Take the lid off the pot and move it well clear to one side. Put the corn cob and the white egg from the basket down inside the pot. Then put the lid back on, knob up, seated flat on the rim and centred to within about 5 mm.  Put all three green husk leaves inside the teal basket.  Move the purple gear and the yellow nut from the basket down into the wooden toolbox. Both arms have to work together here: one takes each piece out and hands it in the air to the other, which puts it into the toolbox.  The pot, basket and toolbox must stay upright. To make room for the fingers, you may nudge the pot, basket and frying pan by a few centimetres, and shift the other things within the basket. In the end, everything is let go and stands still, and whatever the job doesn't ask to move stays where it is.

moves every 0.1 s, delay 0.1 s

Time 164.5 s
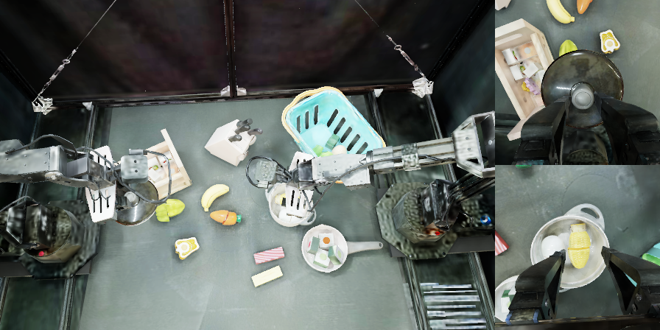C566 R528722336479597514517490598044 L437694321530595506519500402026

R522450477498479494500
R544469459497476491500
R553486444497475492500
R556497438497476492500
R555501438497477493500
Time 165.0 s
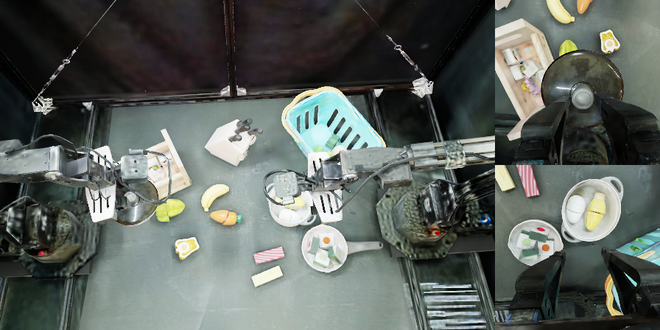C566 R542706323485599505483493598044 L437694321530595506519500402026

R555501440497477493500
R551501446497480494500
R545501452498482495500
R533501464499487496500
R524501473499490497500
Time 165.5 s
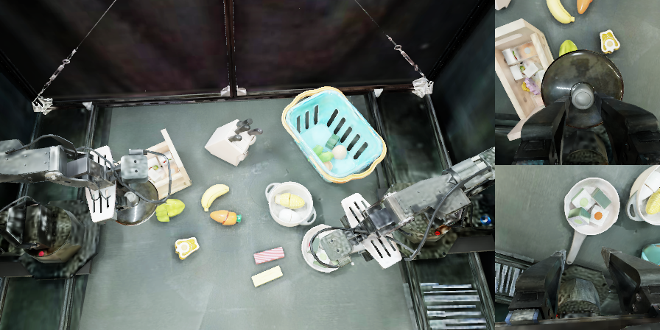C566 R562705299492600497453499588044 L437694321530595506519500402026

R513502487499495498500
R506503494
R501502498
R498501498
R498501498
R498501498
R498501498
R499501499
R498500498
R498500498
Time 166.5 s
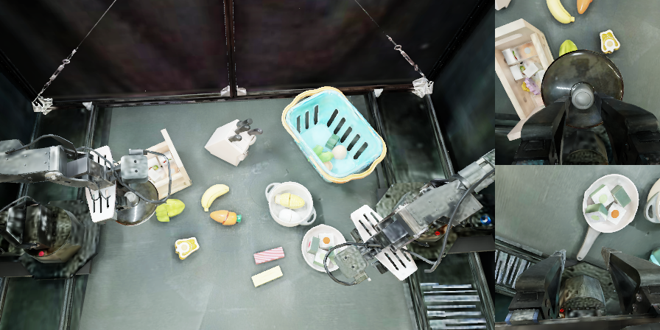C566 R567705294494600495447501585044 L437694321530595506519500402026

R498500498
R498500498
R498500498
R498501498
R498501498
R498500498
R498500498
R498500498
R498500498
R499501498
R498500498
R498500498
R498501498
R498500498
R498500498
R498501498
R498500498
R498501499
R498500498
R498500498 L513499501500500499500
R498500498 L526497502500500498500
R498501498 L544498504
R498501498 L557500504
R498500498 L567502504
R498501498 L574502505
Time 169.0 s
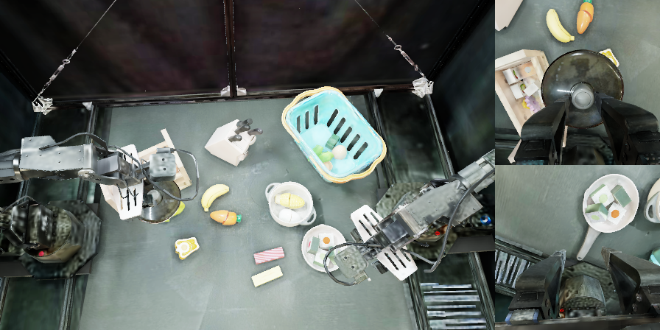C566 R567705294494600495447501585044 L452696323530595505519499402026

R498500498 L576502506
R499501498 L576502506
R498500498 L575502505
R498500498 L575500505
R498500498 L575499505
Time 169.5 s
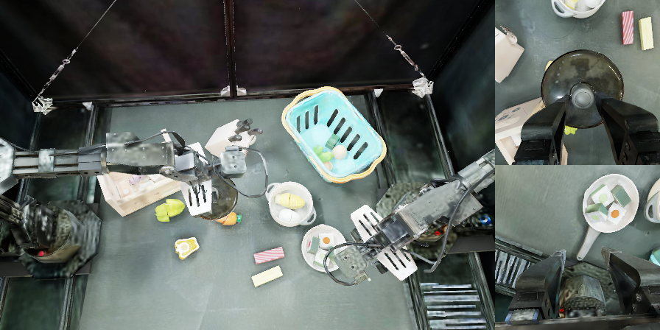C566 R567705294494600495447501585044 L485700326529595505519499402026

R498500498 L575498505
R498500498 L574497505
R498500498 L573496504
R498500499 L564498503500499497500
R498500499 L554500502
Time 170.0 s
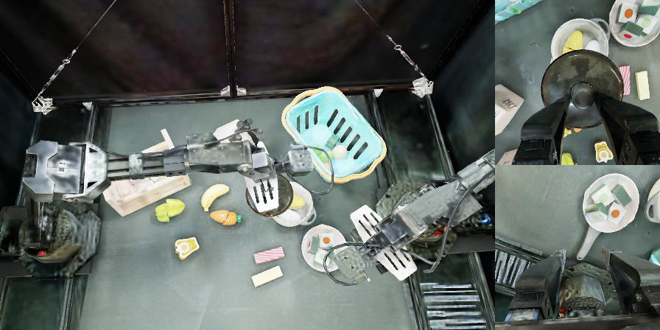C566 R567705294494600495447501585044 L517706329529596505519499402026

R498499498 L537506502500500497500
R498499498 L523510500501500497500
R498499498 L509513499501500498500
R498500499 L502516498500500499500
R498500498 L500505497
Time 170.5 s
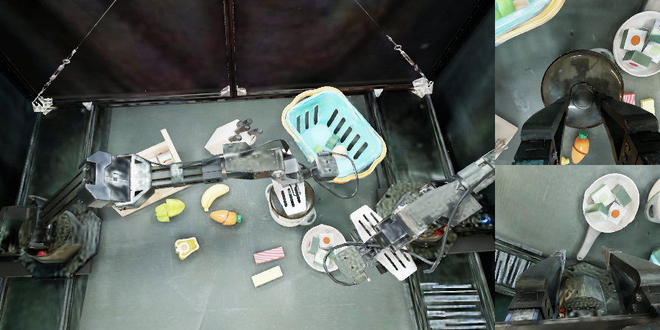C566 R567705294494600495447501585044 L529717330528596505520500402026

R499500498 L500495498
R498500498 L502483499500500496500
R498500498 L503478500500500495500
R498499499 L502479500500500496500
R498499499 L501479499501500496500
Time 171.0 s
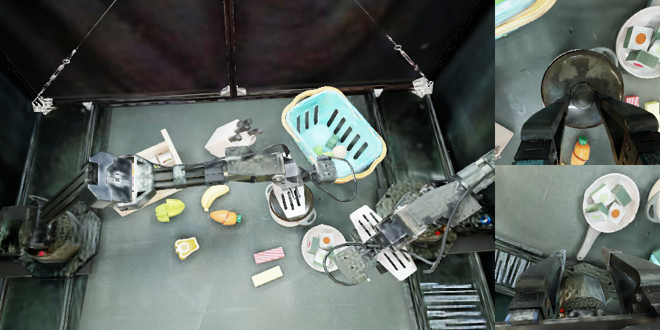C566 R567705294494600496447501585044 L529720330527596505520499402026

R498499499 L501479500501500496500
R498499498 L501479500500500496500
R499500498 L501479499500500496500
R498500499 L501479500500500496500
R498499498 L500480500501500497500
R498499498 L501479500501500496500
L501479499500501496500
R498499499 L501479499500500496500
R498499498 L501479499500500496500
R499499498 L501479500501500496500
R499499498 L500479500501500497500
R498499498 L500479499500500497500
R498499499 L500479499500500496500
R498499499 L502479499501500496500
R498499499 L502478501501500496500
R499500498 L501478499500501496500
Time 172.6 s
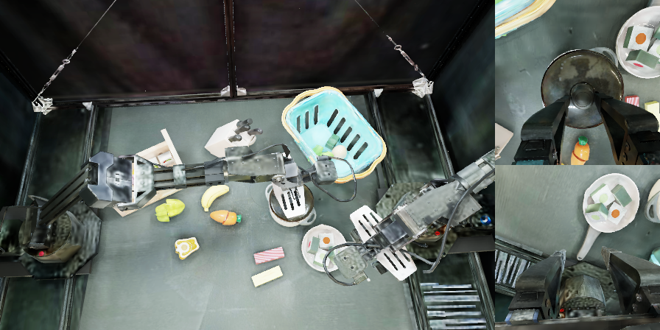C566 R567705294494600496447501585044 L529721330527596505520499402026

R499500498 L501479499500500496500
R498499498 L502478500501500496500
R498499499 L502478500501500496500
R498499499 L501479500501500496500
R498499498 L502478499500500496500
R498500498 L502478500500500496500
R498499498 L502478499500500496500
R498499499 L502478499501500496500
R498499499 L502478500501500495500
R498499498 L501490501500500497500
R498499498 L500500502
R498499498 L500505503
R498499499 L500506503
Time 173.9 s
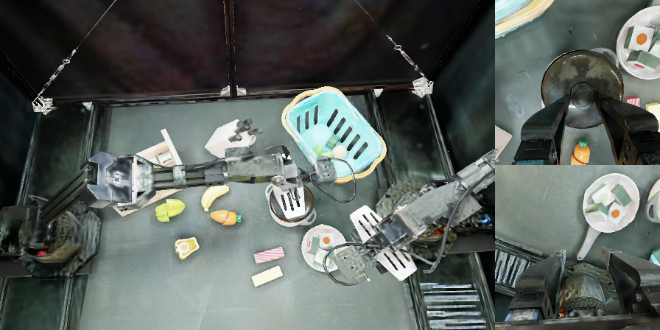C566 R567705294494600496447501585044 L529722330528596505520499402026

R498499498 L501499503
R498499499 L500495503
R498499498 L500491503
R498499498 L502487502501500498500
R498499498 L502487502
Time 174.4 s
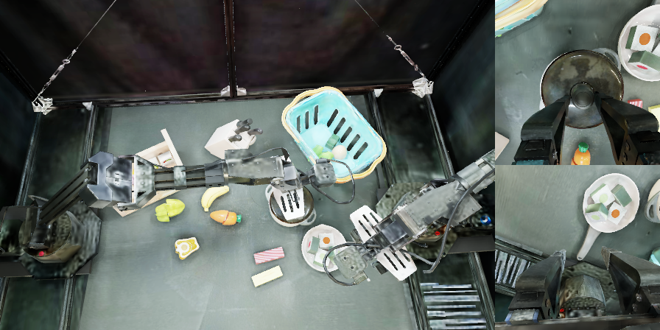C566 R567705294494600496447501585044 L529724330528596505520499402026

R498499499 L502487502
R498499498 L503487501
L503487501
L502488501
L502488501
L502488501
L502488502
L502487501
L503488501
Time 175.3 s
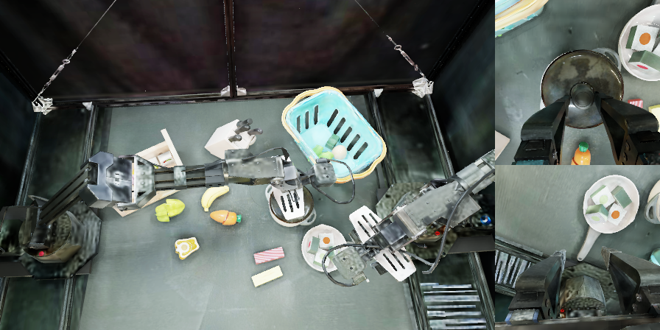C566 R566705293494600495447501585044 L530724330528596505520499402026

L502489501
L502490501
L502489501
L501490501
L501490501
L501491501
L501490501
L501491502
L501491501
L501490501
L501490501
L501491500
L501493500
L500496501
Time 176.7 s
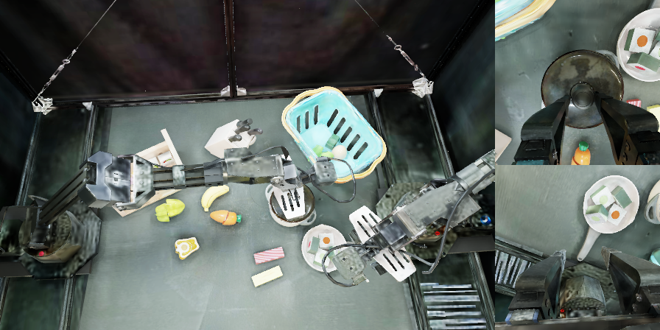C566 R566705293494600495447501585044 L530722330529595505520499402026

L500497500
L500496500
L500498500
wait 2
L498502500
L495508501
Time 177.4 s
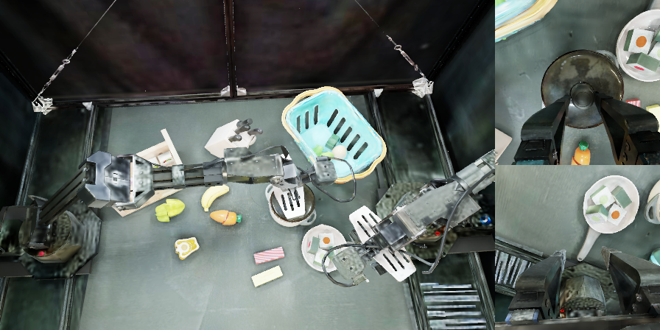C566 R566705293494600495447501585044 L530721330530595505520499402026

L495511500
L495514500
L496509500
L498504502
hold
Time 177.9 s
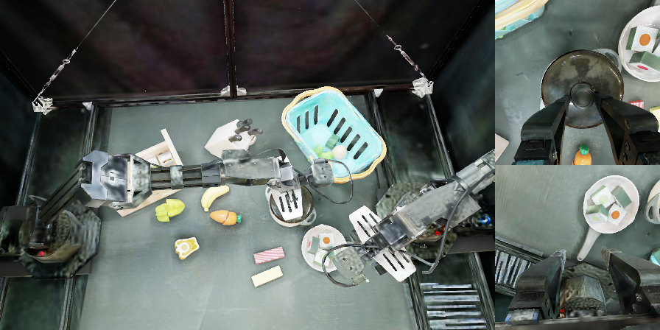C566 R566705293494600495447501585044 L529724330531595505520499402026

L498501500
L499501500500500501519
L499502501500500501519
L499501501500500500512
hold
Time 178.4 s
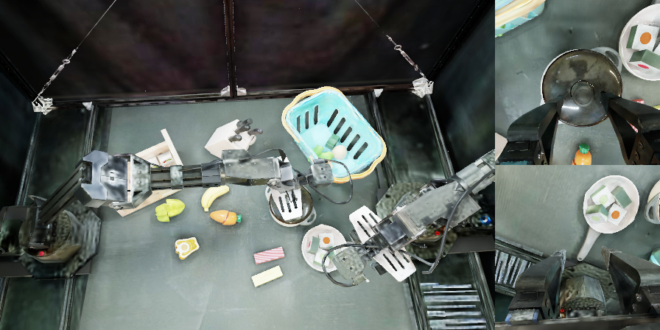C566 R566705293494600495447501585044 L529724330530595505520499402044

hold
hold
L498502500
L501487501
L504472501500500499500
L505460501
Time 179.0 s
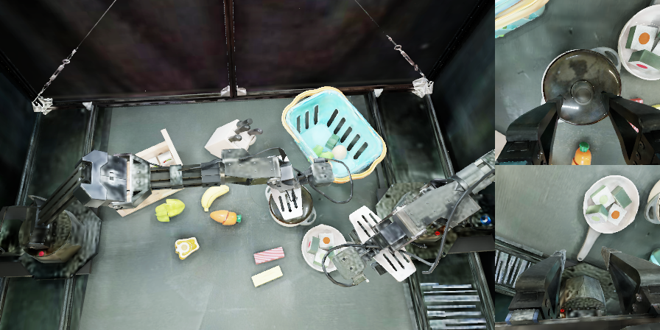C566 R566705293494600495447501585044 L529722330530595505520499402044

L503456500499500499500
L494441499
L486430499500501499500
L464450495500501500500
L465474496
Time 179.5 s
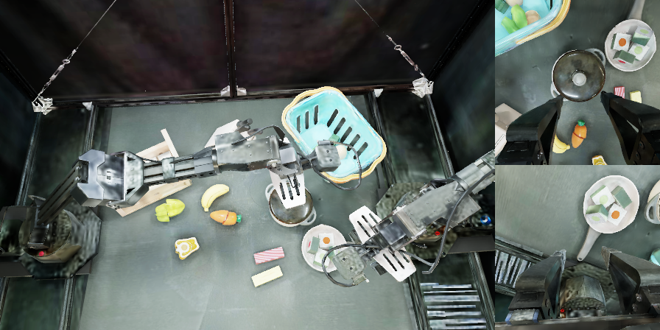C566 R566705293494600495447501585044 L526700330531595505519499402044

L449496492500501502500
L435508490499500503500
L424505488
L422503488
L421506488
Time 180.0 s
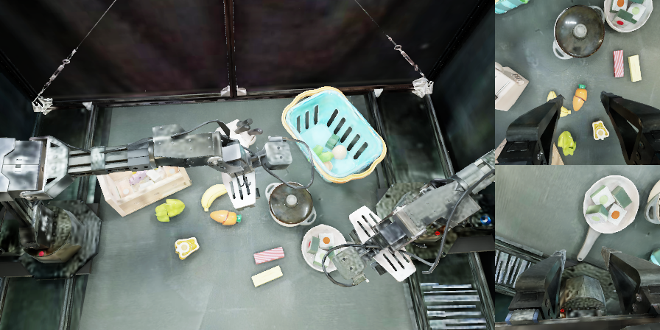C566 R566705293494600495447501585044 L500693327531595505519499402044

L422509487500501503500
L422509486500501503500
L429511487500501503500
L436512488500501504500
L453512491500500505500
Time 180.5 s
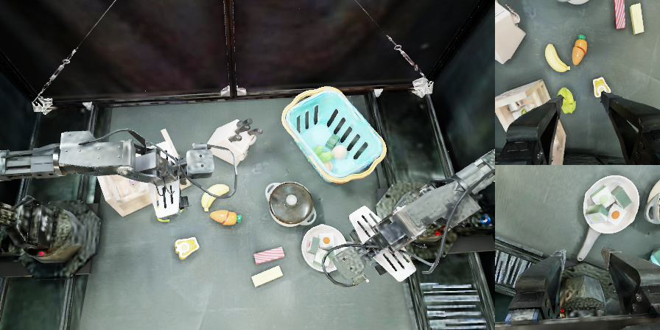C566 R566705293494600495447501585044 L466691322533594505519499402044

L467512493499500505500
L484512496499500505500
L495510497499501504500
L502510498499501504500
L504510498499500504500
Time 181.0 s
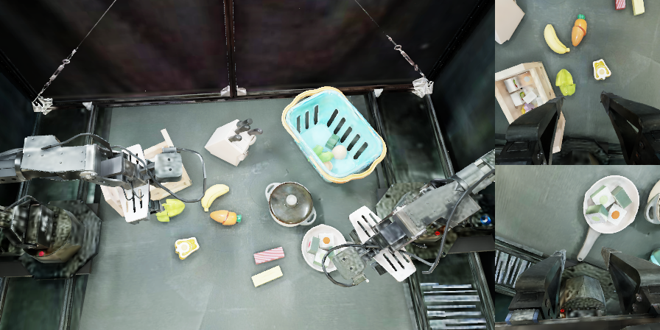C566 R566705293494600495447501585044 L455690320534594505519499402044

L505510499499500504500
L504511499500500504500
L504511499500500504500
L505511498499501504500
L504511499499500504500
L504511499499500504500
L504511499500500504500
L504512499500501504500
L503511499499500504500
L503511499499500504500
L504511499500500505500
L503511499500500505500
L503512499499500505500
L504511499499501504500
L504511498499501504500
L504511499500501504500
L504511499500500504500
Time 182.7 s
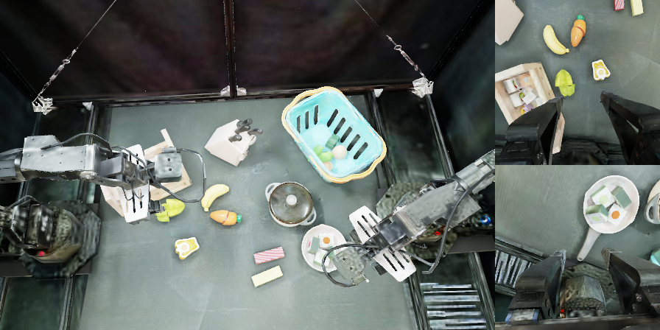C566 R566705293494600495447501585044 L455690320534594505518499402044

L504511499500500504500
L503511499499500505500
L503511498499500504500
L503511498499500504500
L504511499500501504500
L503511499500500504500
L503511499499500504500
L503511498499500504500
L504511498499500504500
L503511499500500504500
L503511499500501505500
L503511499499500505500
L503510499499500504500
L504511498499500504500
L504511499499500504500
